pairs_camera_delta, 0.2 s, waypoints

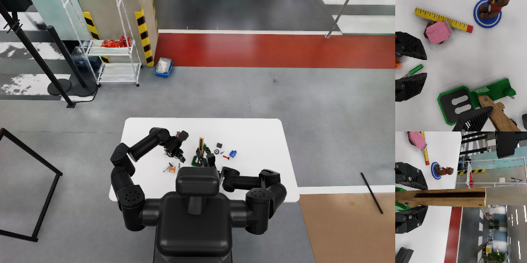R 23 111 1467, -32 -62 71, 95 -27 18, 31. L -117 189 1473, 13 46 88, 82 45 -35, 28. Camera 1384, 1 -54 -84

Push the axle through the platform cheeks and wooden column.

R: position x=+0 y=+0 z=+0 rotation rx=+0.0 ry=+0.1 rz=+0.0 grip=-31 | L: position x=-21 y=+0 z=-6 rotation rx=-2.8 ry=-0.6 rz=+5.6 grip=-2
